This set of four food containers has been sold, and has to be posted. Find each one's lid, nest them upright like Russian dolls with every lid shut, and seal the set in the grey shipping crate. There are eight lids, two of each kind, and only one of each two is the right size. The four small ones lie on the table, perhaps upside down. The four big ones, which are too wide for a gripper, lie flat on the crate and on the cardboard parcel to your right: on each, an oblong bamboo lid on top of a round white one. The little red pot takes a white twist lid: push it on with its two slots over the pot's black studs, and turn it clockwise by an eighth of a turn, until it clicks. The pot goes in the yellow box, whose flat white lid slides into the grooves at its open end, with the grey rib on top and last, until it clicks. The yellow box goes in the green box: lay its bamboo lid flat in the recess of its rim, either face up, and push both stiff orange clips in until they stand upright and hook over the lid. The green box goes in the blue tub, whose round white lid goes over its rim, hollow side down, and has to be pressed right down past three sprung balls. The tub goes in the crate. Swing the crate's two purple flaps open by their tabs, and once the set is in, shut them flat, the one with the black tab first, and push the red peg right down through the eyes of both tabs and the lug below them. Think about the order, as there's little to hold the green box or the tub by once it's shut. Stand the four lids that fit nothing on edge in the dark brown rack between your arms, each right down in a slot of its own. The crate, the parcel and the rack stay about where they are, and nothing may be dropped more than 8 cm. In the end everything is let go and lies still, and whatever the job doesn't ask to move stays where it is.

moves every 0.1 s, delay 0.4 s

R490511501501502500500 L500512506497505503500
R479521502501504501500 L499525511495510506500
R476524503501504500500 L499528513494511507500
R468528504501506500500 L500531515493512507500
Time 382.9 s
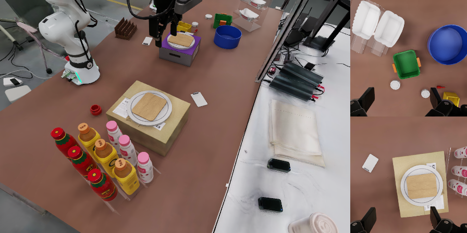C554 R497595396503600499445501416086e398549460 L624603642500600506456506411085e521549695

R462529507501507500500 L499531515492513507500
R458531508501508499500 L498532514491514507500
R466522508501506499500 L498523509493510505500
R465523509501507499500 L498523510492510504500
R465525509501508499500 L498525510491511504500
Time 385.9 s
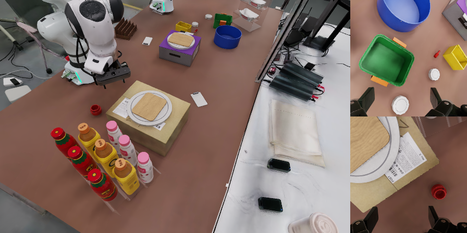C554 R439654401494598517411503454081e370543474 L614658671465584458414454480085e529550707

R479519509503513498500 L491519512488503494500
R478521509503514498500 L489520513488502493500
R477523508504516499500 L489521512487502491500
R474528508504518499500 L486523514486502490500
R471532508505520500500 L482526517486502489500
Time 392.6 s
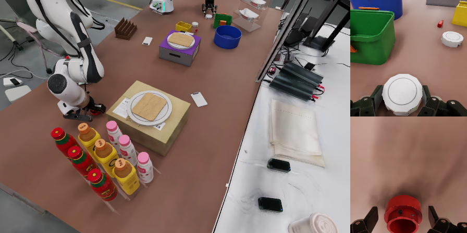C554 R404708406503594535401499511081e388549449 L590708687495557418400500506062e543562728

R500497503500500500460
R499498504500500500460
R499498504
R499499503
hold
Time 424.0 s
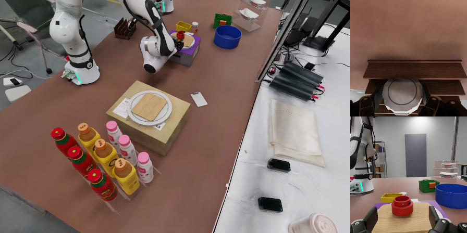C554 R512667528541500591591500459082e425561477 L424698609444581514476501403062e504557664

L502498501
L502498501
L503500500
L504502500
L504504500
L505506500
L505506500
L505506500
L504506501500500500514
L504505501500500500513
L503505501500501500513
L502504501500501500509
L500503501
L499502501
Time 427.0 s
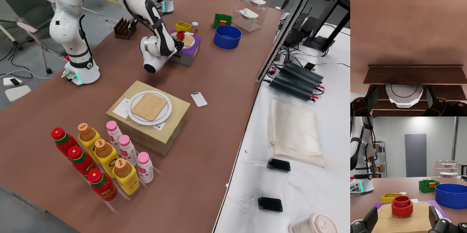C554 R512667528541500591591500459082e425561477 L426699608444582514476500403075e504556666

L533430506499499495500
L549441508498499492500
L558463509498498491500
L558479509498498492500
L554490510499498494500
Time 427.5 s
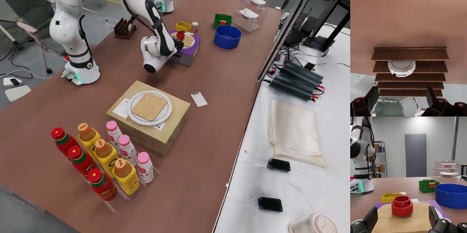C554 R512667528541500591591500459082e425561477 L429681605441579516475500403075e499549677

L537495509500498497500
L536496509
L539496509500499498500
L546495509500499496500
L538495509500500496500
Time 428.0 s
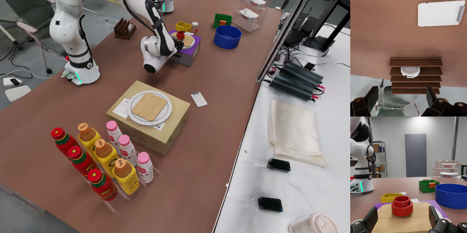C554 R512667528541500591591500459082e425561477 L449670606448585513476500403075e483543695

L539495512500500495500
L540496514500500494500
L546497516501500494500
L537496515501500495500
L538497517500499495500
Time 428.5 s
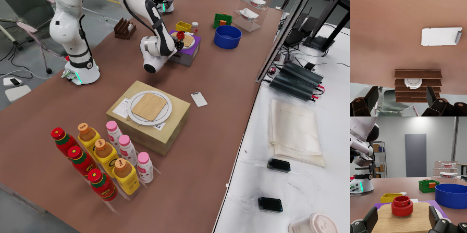C554 R512667528541500591591500459082e425561477 L463670606449585511478499402075e483543695

L539498519500499494500
L545500522500499492500
L536498519500499493500
L537500520500499493500
L538501522500499492500
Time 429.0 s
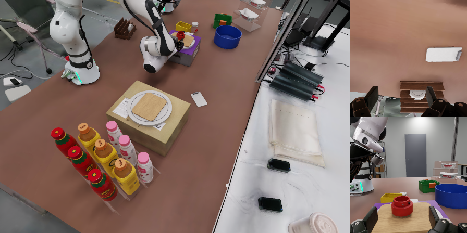C554 R512667528541500591591500459082e425561477 L477671608453588510479500402075e483543696

L544503524499499491500
L536502520499499493500
L537503522499499492500
L539505523499499491500
L543506525499498490500
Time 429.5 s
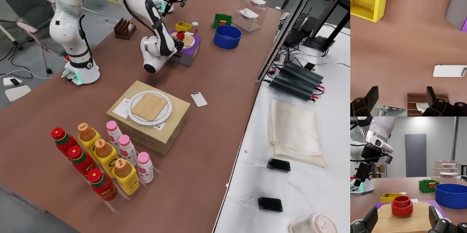C554 R512667528541500591591500459082e425561477 L492674614459591509480501402075e482543698

L535504522499498492500
L535504524499498492500
L538505525499499491500
L543506528499499490500
L534504524499499491500
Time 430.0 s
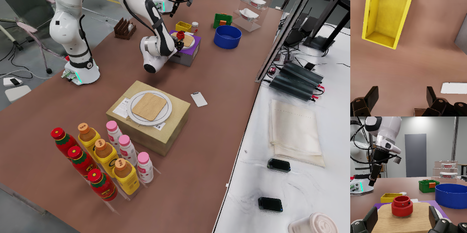C554 R512667528541500591591500459082e425561477 L506677620465594507482501402075e481543698

L534504525499498491500
L536505527499498491500e488501508
L541507530499498490500e490500507
L533504526499498492500
L532505526499498492500
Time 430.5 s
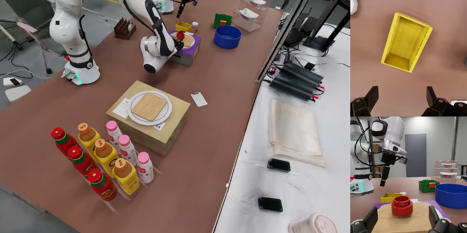C554 R512667528541500591591500459082e425561477 L518681626472596505483500401075e481543699

L534506527500498491500
L539508530500498490500
L531505526500498492500
L531507527500498493500
L532508527499498493500
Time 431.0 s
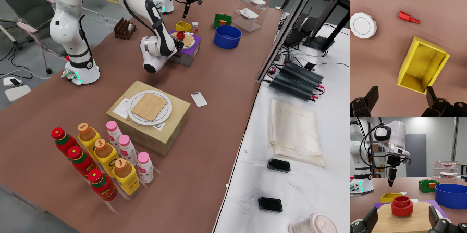C554 R512667528541500591591500459082e425561477 L530684632480598503485500401075e482543699

L533509528499498492500
L529509526500498494500
L524509522500499495500
L520508517500499496500
L517507514500499497500
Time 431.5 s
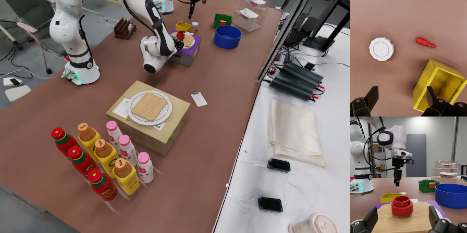C554 R512667528541500591591500459082e425561477 L542688640490600501487500401075e483542699

L514506513
L512505512500499498500
L511505511
L510505511499499498500
L509504511
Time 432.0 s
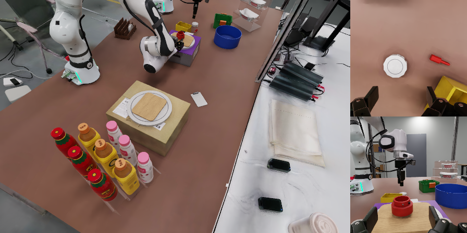C554 R512667528541500591591500459082e425561477 L550691647497600501488500401075e485542698

L509504511500498499500
L507503509
L505502507
L504502506
L503501505
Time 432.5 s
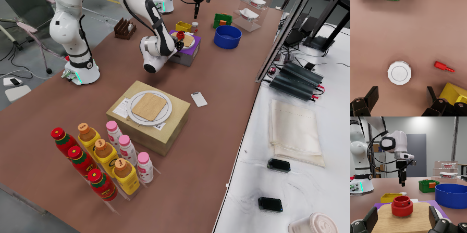C554 R512667528541500591591500459082e425561477 L554692649499600500488500401075e488542698

L503501505
L503501505
L502501504
L501501503
hold
hold
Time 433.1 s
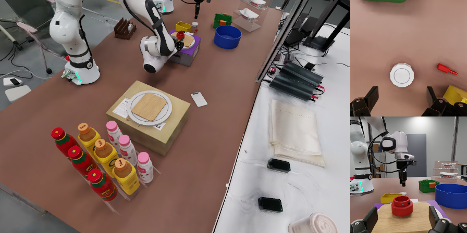C554 R512667528541500591591500459082e425561477 L555692650500600500489500401075e489542698

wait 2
L501513501
L501525501
L500526501
L497529498
L497527495
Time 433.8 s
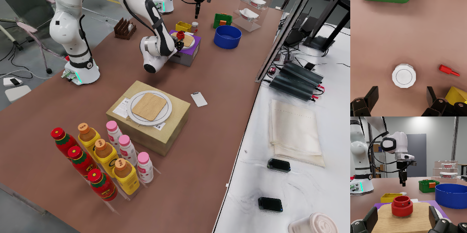C554 R512667528541500591591500459082e425561477 L556693651500600500489500401075e490542698

L498523494
L497516494
L498513494
L500510494
L502508495
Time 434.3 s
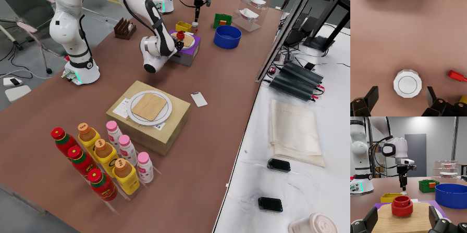C554 R512667528541500591591500459082e425561477 L556702653501600501488501401075e502543697

L503508495
L503509496
L503509495
L502508494
L501505493
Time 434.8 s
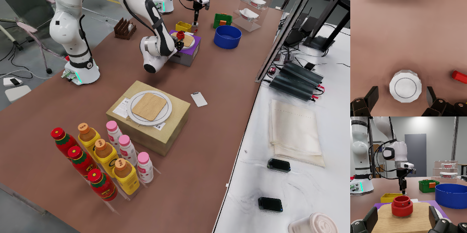C554 R512667528541500591591500459082e425561477 L555707653500600501488501401075e512545697

L501502493
L501500493
L502498494
L502498495500499499460
L501499498500499499460
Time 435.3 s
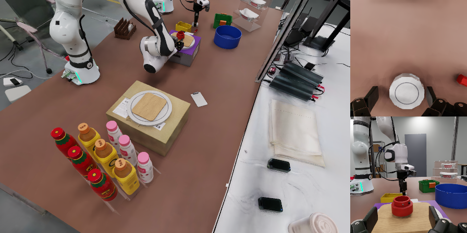C554 R512667528541500591591500459082e425561477 L555710653499600500489500401075e517547698

L500500500500499499460
L500500501500500499460
L500500501500500500460
L500500502500500500460
L500500502500500500460
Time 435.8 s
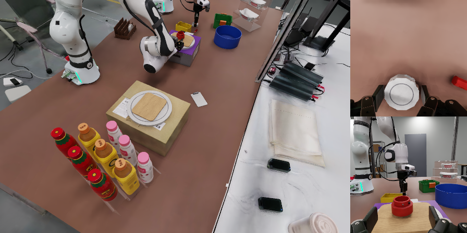C554 R512667528541500591591500459082e425561477 L556710651500600500490500401054e518547697

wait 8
L499484501
L499469501
L498453497
L498442496503502497490e397484494
L497444486505502495490
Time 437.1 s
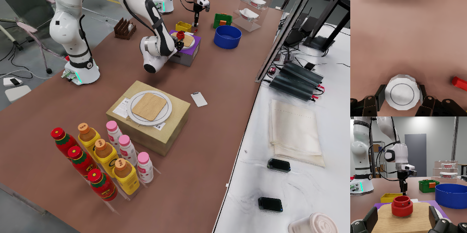C554 R512667528541500591591500459082e425561477 L556710651500600499490499400054e516547697

L494450473504502495490
L491460463502501497490
L487468457
L486473454
L485474452
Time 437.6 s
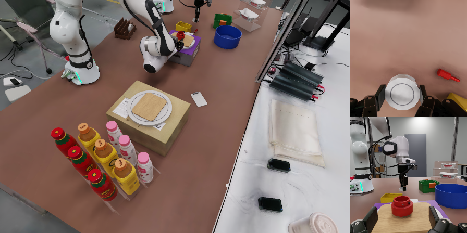C554 R512667528541500591591500459082e425561477 L555698647499600498491498400054e499543696

L485474451501498501490
L484474451
L484474451
L485475452501499501490
L485475452
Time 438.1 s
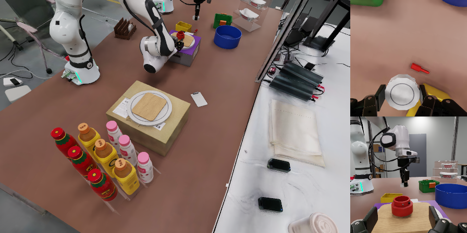C554 R512667528541500591591500459082e425561477 L553687633501600499491499400054e489543695

L485477451
L483478450501499503490
L482479449501499504490
L481480448501499504490
L481480448500499504490
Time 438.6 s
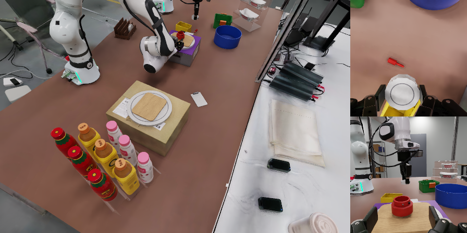C554 R512667528541500591591500459082e425561477 L549678617503600499493499400054e488543694

L480480448500498505490
L479480449500498505490
L477481449500498505490
L474481449500499505490
L472481449500499505490
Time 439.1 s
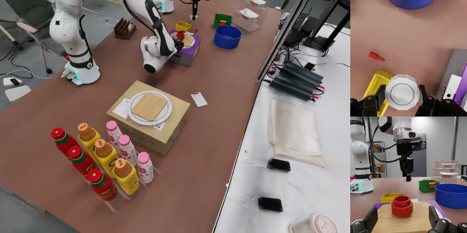C554 R512667528541500591591500459082e425561477 L544671601504600500494500400054e494543692

L471482450501499504490
L471482451501498504490
L472483452501498503490e529517475
L472484453501498503490e525518472
L472484454502498503490
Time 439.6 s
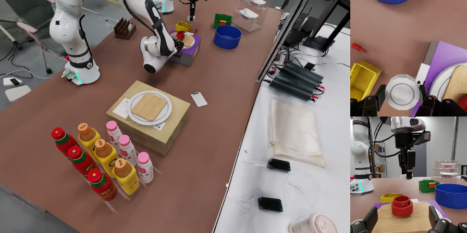C554 R512667528541500591591500459082e425561477 L537665585503600499496499400054e507546689

L471484455502498502490
L470485455502498502490
L470487457501498502490
L473489461501498502490
L478491468502498502490
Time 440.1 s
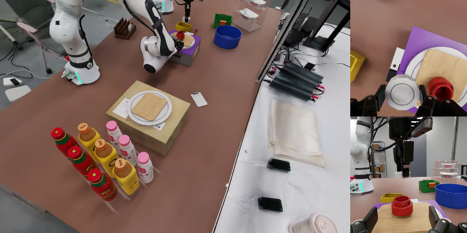C554 R512667528541500591591500459082e425561477 L527660569502600499498499400054e515550682

L482492473502498502490
L485492477
L487493480
L489493483
L490493485
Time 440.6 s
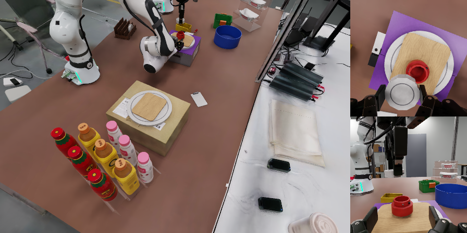C554 R512667528541500591591500459082e425561477 L517657557501600499500499400054e518556674

L491493487
L491493487
L491494488
L492494488
L494495491
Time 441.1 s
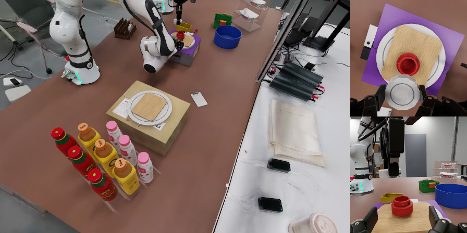C554 R512667528541500591591500459082e425561477 L513656551500600499500499400054e519559669

L495495493
L497495494
L498495495
L498495496
L497495496
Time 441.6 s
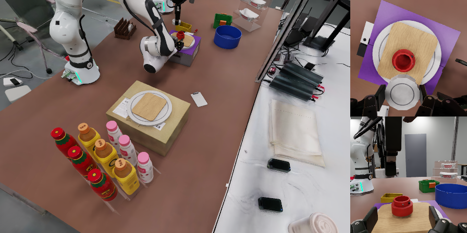C554 R512667528541500591591500459082e425561477 L511655549500600499500499400054e519560667

L497496496
L497498496
L498499498
hold
hold
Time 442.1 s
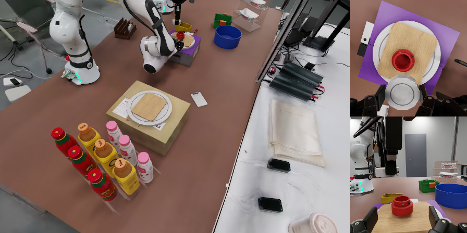C554 R512667528541500591591500459082e425561477 L511654548500600500501500400054e519561666

hold
hold
hold
hold
hold
